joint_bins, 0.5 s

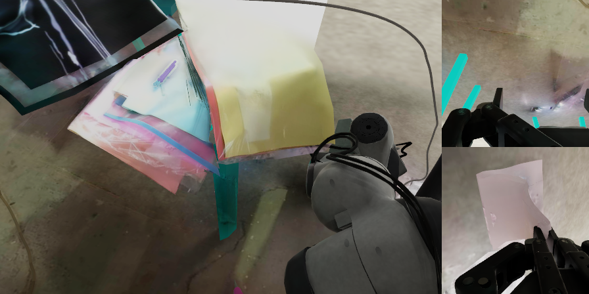R joints -126 -55 132 -98 30 165 101, 785 -190 112, 57 -25 -78, 79 -7 61, 9. L joints 4 -37 42 -136 4 129 42, 352 654 398, 50 1 -87, 0 100 2, 87. Camera -31 0 870, 68 22 -70, 32 -95 0

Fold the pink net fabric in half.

120 109 123 156 130 116 145 0 128 128 128 128 128 128 128 254
